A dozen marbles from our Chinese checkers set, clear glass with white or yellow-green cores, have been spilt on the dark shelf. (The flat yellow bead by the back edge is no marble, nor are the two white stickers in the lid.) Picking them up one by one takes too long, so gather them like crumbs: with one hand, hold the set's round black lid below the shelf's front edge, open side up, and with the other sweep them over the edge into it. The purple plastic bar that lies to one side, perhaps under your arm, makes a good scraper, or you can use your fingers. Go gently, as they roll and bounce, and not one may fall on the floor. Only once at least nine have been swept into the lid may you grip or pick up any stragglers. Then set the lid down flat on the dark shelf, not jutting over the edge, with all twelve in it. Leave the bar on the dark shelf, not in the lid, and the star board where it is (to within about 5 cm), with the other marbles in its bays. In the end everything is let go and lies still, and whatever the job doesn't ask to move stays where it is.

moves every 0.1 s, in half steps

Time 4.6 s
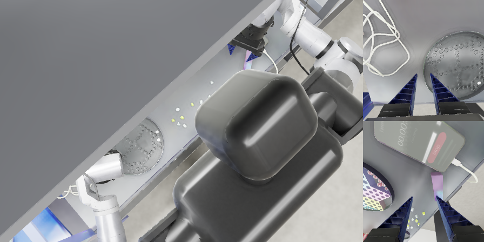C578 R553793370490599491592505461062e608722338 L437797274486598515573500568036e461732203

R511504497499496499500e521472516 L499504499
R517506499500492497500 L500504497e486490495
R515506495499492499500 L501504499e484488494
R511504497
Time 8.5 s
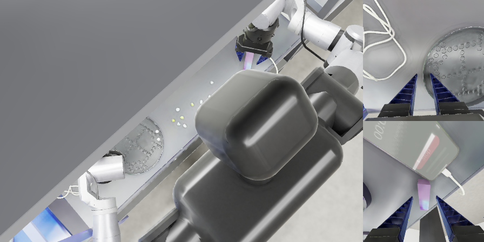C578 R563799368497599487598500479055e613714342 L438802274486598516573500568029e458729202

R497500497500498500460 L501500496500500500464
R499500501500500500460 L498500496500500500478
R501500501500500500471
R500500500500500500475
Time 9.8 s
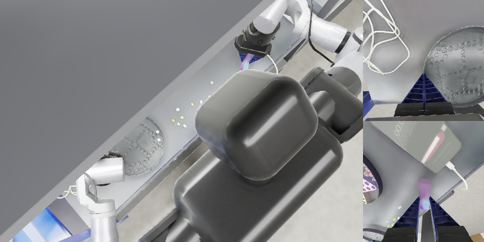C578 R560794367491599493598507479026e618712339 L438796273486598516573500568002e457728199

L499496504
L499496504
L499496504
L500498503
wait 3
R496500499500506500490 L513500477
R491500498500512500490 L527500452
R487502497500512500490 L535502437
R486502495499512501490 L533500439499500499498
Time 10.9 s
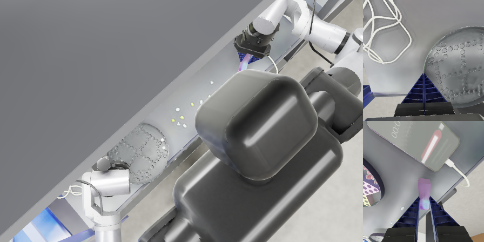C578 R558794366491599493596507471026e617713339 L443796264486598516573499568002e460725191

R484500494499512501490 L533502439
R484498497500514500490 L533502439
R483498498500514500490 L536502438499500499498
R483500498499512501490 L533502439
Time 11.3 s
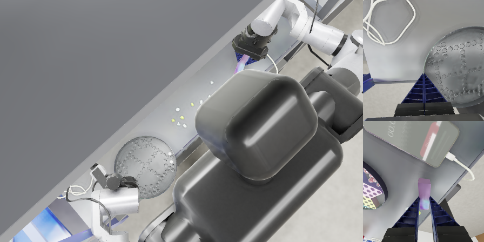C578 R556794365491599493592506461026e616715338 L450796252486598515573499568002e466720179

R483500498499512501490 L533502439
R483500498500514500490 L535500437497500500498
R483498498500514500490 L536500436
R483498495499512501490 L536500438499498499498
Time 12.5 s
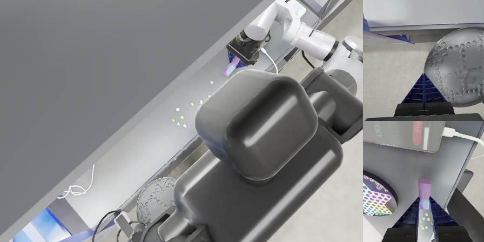C578 R548794363489599494575504434026e613720337 L469799216490599511573500568002e487695157

R481498497499512501490 L511562478490500491498
R483500495499514501490 L505568491490500491498
R484500497500514500490 L499568501490500491498
R483498498500512500490 L502568504489500488498
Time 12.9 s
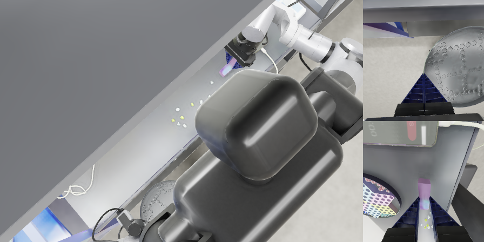C578 R545794363489599495568504427026e611721336 L470813215497600504573500568002e484706162

R481498497499512501490e497500503 L496554526491500492498
R483500495499512501490e497498503 L494540546494500495498
R484500497501512501490 L492520563
R483498498501514501490 L494506564
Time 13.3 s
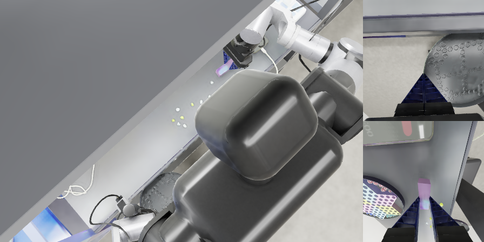C578 R543793362488599496560504420026e610722336 L469819224500600500573500568002e480718171

R483500495499514501490 L494502567
R486500495497512500490 L491504567
R484498497500512500490 L495502568
R483500498500514500490 L501502568
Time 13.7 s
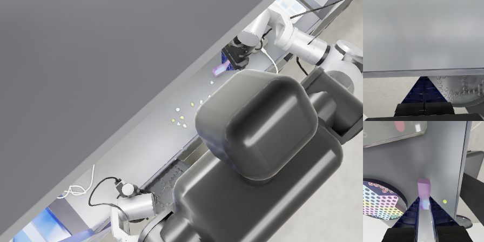C578 R540793361488599496551503414026e609723336 L467819239500600500573500568002e478727181

R481500494499512501490 L512502564
R483500495499512501490e496498504 L519502563
R484498497500514500490e496498507 L533502559e519538551
R484498499500512500490 L540502554e524534548
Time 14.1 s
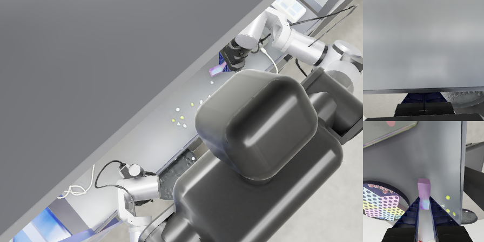C578 R538793361487599496542502409026e608724336 L472819252500600501573500568002e479735191

R484498497499512501490 L550502550
R483500495499514501490 L549502547
R483500495500514500490 L554502545
R483498495500512500490 L552502544
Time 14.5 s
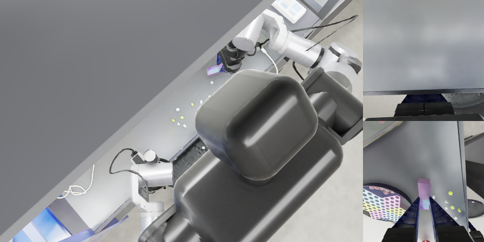C578 R535793360487599497533502406026e606726335 L481819260500600501573500569002e483739199

R483500495499512501490e493500505 L552502544
R483500498499512501490e495498506 L552502544
R486502498500512500490 L554500545
R486504498500512500490 L554500545e504512549
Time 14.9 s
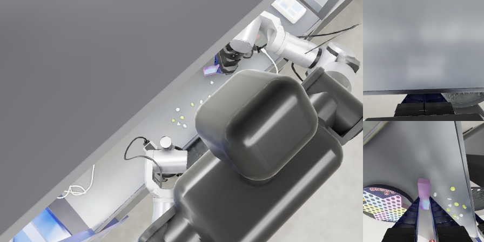C578 R533794360487599498524501403026e605726335 L491819270500600501573500569002e488743208

R484506494499512501490 L551502545e497508551
R486506495500512500490 L549502544
R488508495500508500490 L552500544
R490508496499504501490e497498503 L552500544
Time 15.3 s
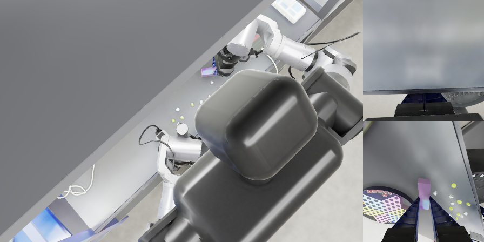C578 R530795358486599498515500401026e603728334 L503819281500600501573499569002e490745219

R493506499e502494507 L531502525e484500536
R499506501 L525502520e474498536
R497508500 L524504524
R499508499 L536500529
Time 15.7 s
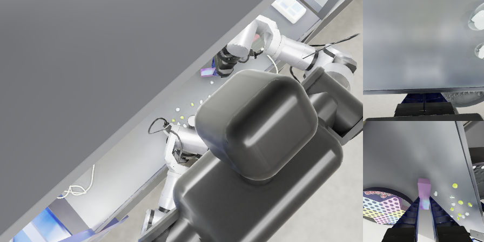C578 R530797358486599498515500401026e604727334 L509819286500600500573499568002e489745226

R499506499 L519502514e485496529
R499506499 L513502512e473494527
R499506499 L511502512
R499506499 L518500513
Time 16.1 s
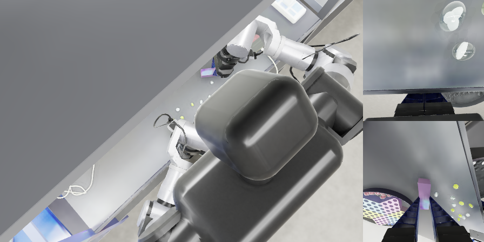C578 R530797358486599498515500401026e604727334 L512819289500600500573500568002e487744231

R499506499 L515502510e486494525
R499506499 L510502509e476492527
R498504496 L503502508
R498504496 L507502507
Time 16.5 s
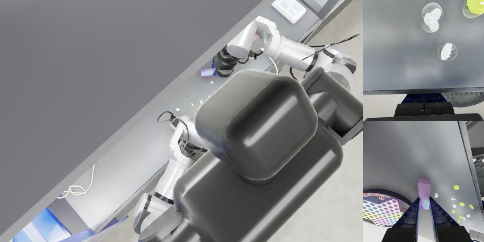C578 R530798358486599498515500401026e604728334 L514819291500600500573500568002e484743235

R497504497 L512500508
R499504499 L510500506e480490525
L506502502e476490521
L494502500
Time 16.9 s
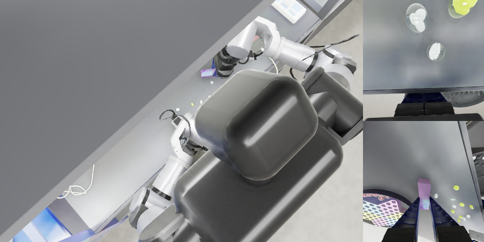C578 R530798358486599498515500401026e604728334 L515819292500600500573500568002e482742238

hold
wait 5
R499500486500502500490
R500500470501504499490
R502498456
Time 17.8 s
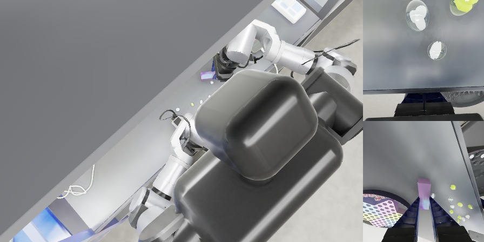C578 R530799354487599499513501401026e604729332 L515819292500600500573500568002e482742238

R505498456
R506500457
R506500454
R506498454
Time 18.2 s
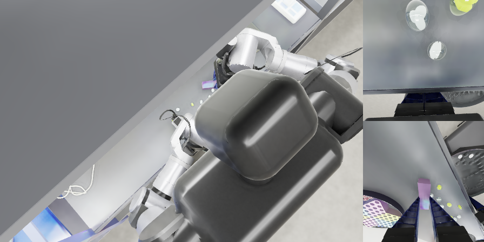C578 R531799346487599499513501401026e607730327 L516819292500600500573500568002e482742238

R506498454
R505500456
R506500454
R506498457
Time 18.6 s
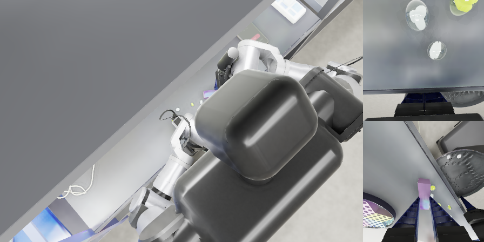C578 R533799337487599499513501401026e609731323 L516819292500600500573500568002e482742238

R506498460
R504498466
R504500471
R503500473
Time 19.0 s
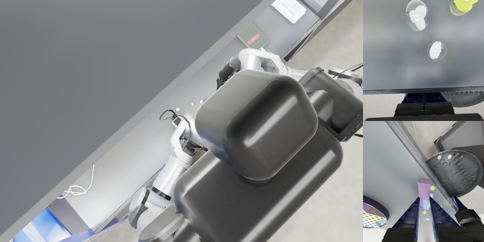C578 R533799330487599499513501401026e611731319 L516819292500600500573500568002e482742238

R503500473
R503498476497490500490
R503498479497482500490
R503498487500472500490
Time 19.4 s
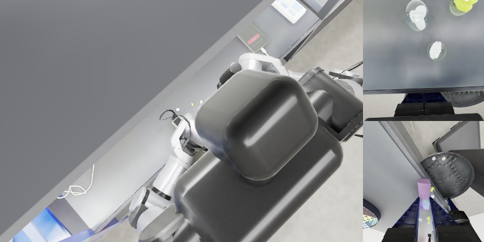C578 R534799325487599496523499403026e612731319 L516819292500600500573500568002e482742238

R501498487501466501490
R501498490503466500490
R501500487500464500490
R500500494500478500490
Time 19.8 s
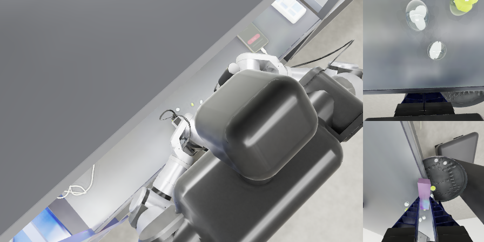C578 R534799322488599493545500411026e611729324 L516819292500600500573500568002e482742238

R501500499501482499490
R501498493500472500490
R501498496500478500490
R501500496503480500490
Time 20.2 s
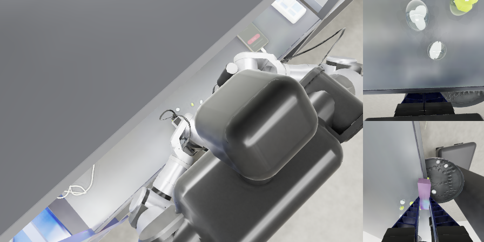C578 R535799321489599492559500419026e610728327 L516819292500600500573500568002e482742238

R502500491500472500490
R501498496500482500490
R499498504
hold
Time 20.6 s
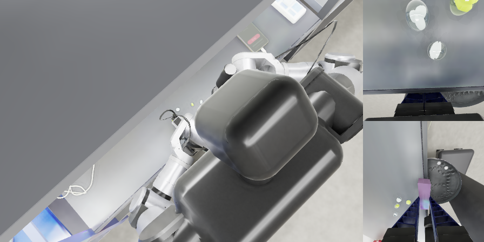C578 R535799320490599491567500426026e610727329 L516819292500600500573500568002e482742238

hold
hold
hold
hold
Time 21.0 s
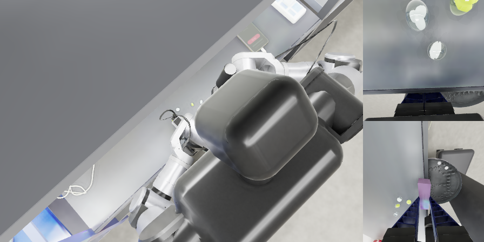C578 R535799320490599491567500426026e610727329 L516819292500600500573500568002e482742238

hold
hold
hold
hold
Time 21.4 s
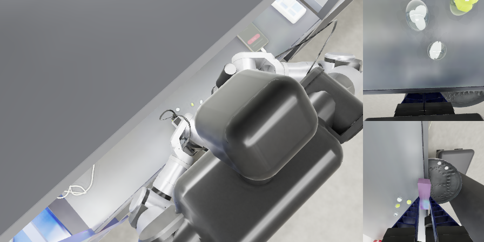C578 R535799320490599491567500426026e609727329 L516819292500600500573500568002e482742238

hold
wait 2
R485486514 L499500499
R472472529 L497502497
R454472540 L497500495
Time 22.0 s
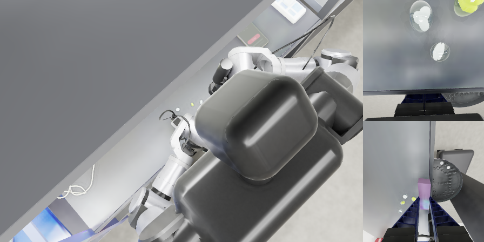C578 R531795324490599491567500426026e605727333 L515819292500600500573500568002e481742238

R447480539 L497500495e474490511
R438488536 L498500493e468488515
R435496534500498500490e436498536 L490498499500504503498
R435500531e437494538 L497498497
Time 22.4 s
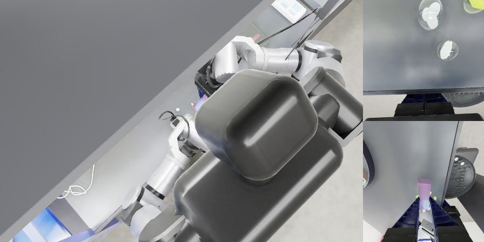C578 R519793331490599491568500426026e593728339 L514819291500600500573500568002e477740240

R437500532 L497500495
R437500529 L495500493
R437502529500498500490 L495500493e476490506
R460518518 L498500493e474488509
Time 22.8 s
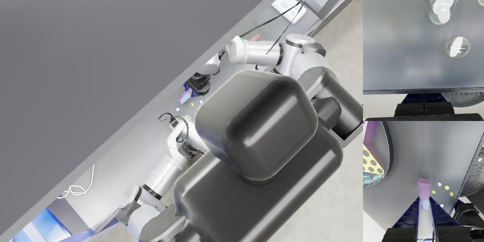C578 R507793337490599491568500427026e582728343 L513819289500600499573501568002e475739240

R482532505 L493498499
R506530490e508500500 L497498497
R516520479e520500499 L497498495
R528510471
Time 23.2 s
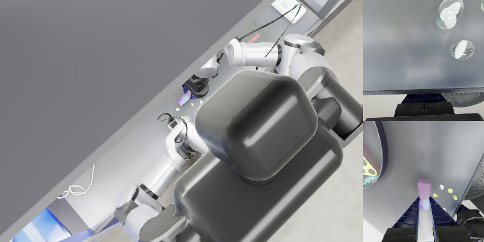C578 R508798335490599491568500427026e582728342 L512819289499600500574501568002e472739240

R532504464 Le486492509
R535502464 Le484490512
R536502462 L497500503
R535502461
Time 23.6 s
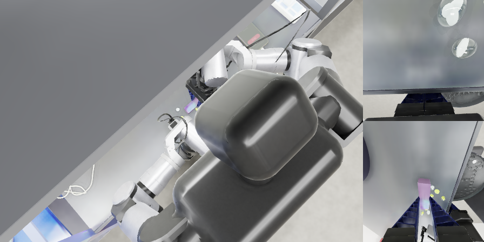C578 R514798328490599491568500427026e589729340 L512819288500600500574501568002e471737241

R535502461
R535502464
R535502464
R527500470 Le488492511
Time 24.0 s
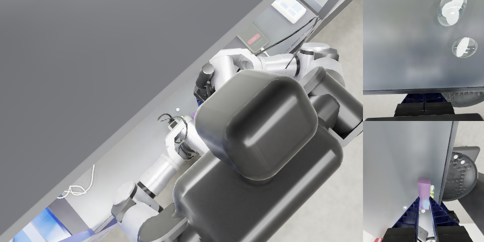C578 R520798321490599491568500427026e595729337 L512819288500600500574500568002e470737242

R521500476 Le487490512
R517502481
R519502479
R512502487
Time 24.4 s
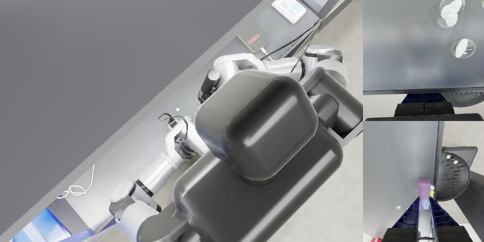C578 R524798318490599491568500427026e598729335 L512819289499600500574501567002e469737243

R509502490
R511500488
R512500487
R507502493 Le491492510
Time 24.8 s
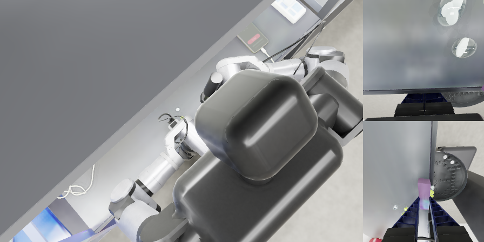C578 R525798316490599491569500427026e599729334 L512819288500600500574500568002e469736243

R507502493 Le491492510
R508502491e510492504
R511502488e512492505
R508500491
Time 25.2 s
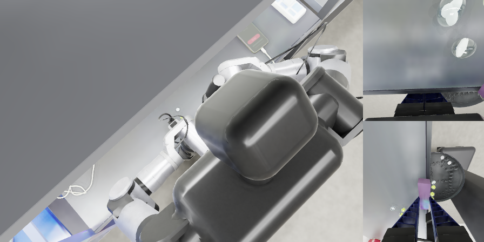C578 R527799314491599491568500427026e601728335 L512819288500600500574500567002e468736244

R502500494
R503500497
hold
hold
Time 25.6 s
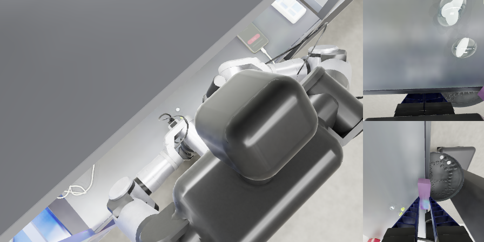C578 R527798314490599491569500427026e601728335 L512819288500600500574500568002e468735244

hold
hold
hold
hold
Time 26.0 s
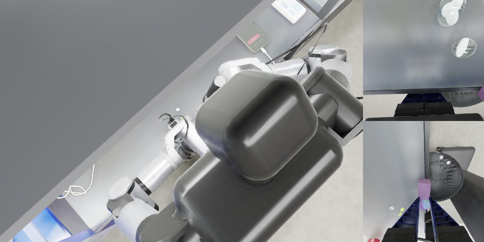C578 R528798314490599491569500427026e601728335 L512819288500600500574500568002e468735244

hold
hold
hold
hold
R487488512 L493498493
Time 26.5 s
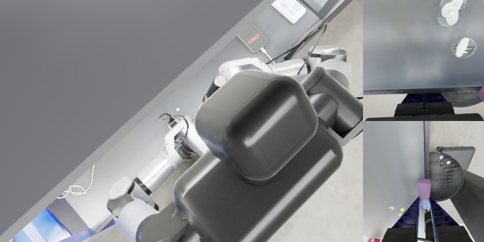C578 R527798314491599490569499427026e600728335 L512819288500600500574501568002e467735244

R473474527 L485498487
R452472535 L483500483
R444476533 L486500482
R436486524 L485500481
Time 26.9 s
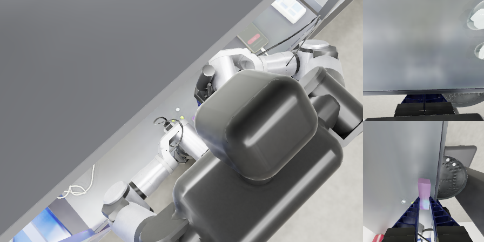C578 R520793319491599490568499427026e593728339 L508819286499600500574501568002e465735241

R433496521 L485498481
R433500515501500501490 L485498481
R434500517e437492519 L486500482
R433500515e437488519 L485500481
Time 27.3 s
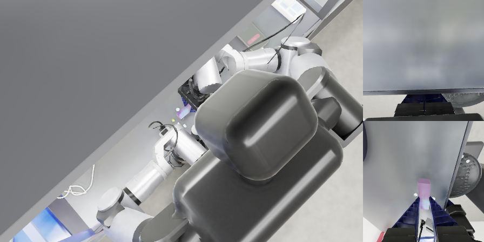C578 R505793323490599491568500427026e579729341 L504819282499600500574501568002e461734237

R433500518 L485498481
R433500512 L485498481
R433500515499500501490 L486500482
R440506513 L486500482
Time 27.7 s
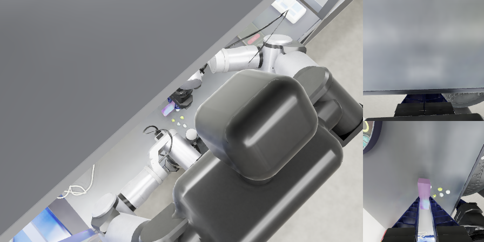C578 R491793326489599491568500427026e567727342 L500819278499600500574501568002e457732233

R448514513 L486498482
R475524501 L485498484
R497530495 L485498484
R517522483 L492500491
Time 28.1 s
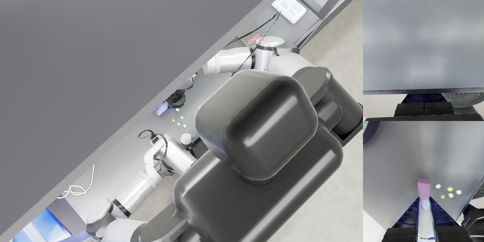C578 R487798326489599491568501426026e563728341 L496819275499600500574501568002e455731230

R525508472 Le503504487
R529502467
R532502464
R535500464
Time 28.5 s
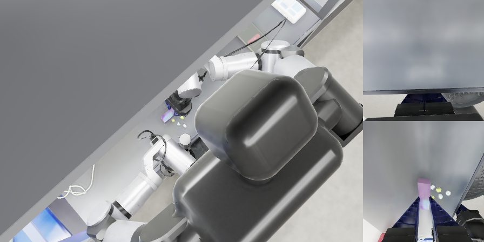C578 R493798320489599491568501426026e568730339 L496819274500600500574501568002e455731228

R533500465
R532500464
R532502464
R533502465
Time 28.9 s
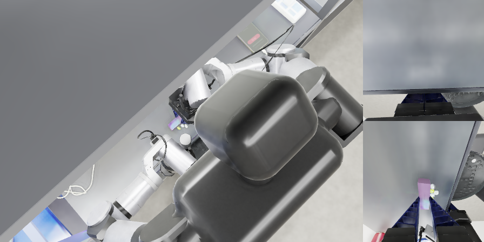C578 R499798314489599491568501426026e573732337 L497819274500600500574501568002e455732228

R533500465
R532500464
R531500466
R525502474e514498502
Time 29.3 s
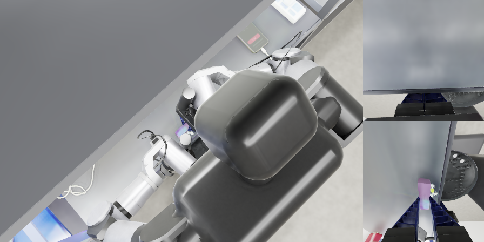C578 R506799306489599491568501426026e578733335 L497819274500600500574501568002e455732228

R520500480e510496506
R516500482
R514500481
R517502483
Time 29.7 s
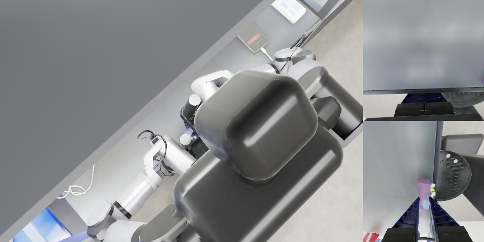C578 R509799302489599491568501427026e580733335 L497819274500600500574501568002e455732228

R515500486
R512500489
R508500494
R507502495e498494511
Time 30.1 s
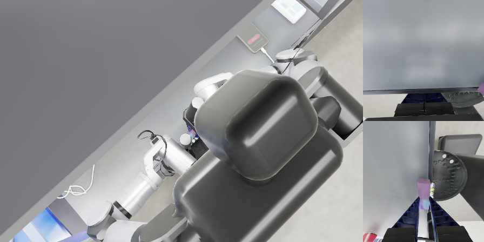C578 R511799301489599490568500426026e582733334 L497819274500600500574501568002e455732228

R509502492501502499490e498494511
R507498493
R507498493
R504500496
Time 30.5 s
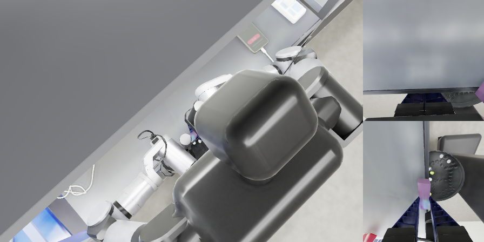C578 R512798299489599491567501426026e582733335 L497819274500600500574501568002e455732228

R504502498
hold
hold
hold
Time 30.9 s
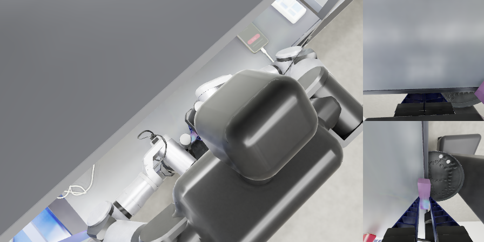C578 R512799299489599491567501426026e582733335 L497819274500600500574501568002e455732228

hold
hold
hold
hold
